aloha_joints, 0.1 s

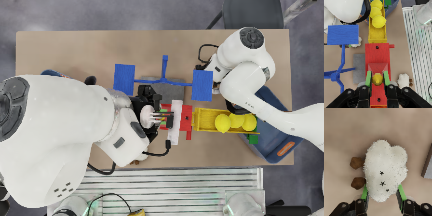R joints 143 -56 -112 -92 -42 111 -147, 636 -205 21, -10 17 -98, -10 98 18, 46. L joints -23 0 -10 -87 -26 101 66, 457 -13 402, -3 -50 -87, -100 7 -1, 19. Camera 460 -8 931, 3 -2 -100, -1 -100 2
[-0.399, 0.004, -0.171, -1.519, -0.448, 1.769, 1.147, 0.23, 2.495, -0.976, -1.957, -1.609, -0.731, 1.942, -2.565, 0.56]

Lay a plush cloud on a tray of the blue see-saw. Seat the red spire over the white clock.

[-0.399, 0.004, -0.171, -1.519, -0.448, 1.769, 1.147, 0.42, 2.495, -0.976, -1.957, -1.609, -0.731, 1.942, -2.565, 0.08]
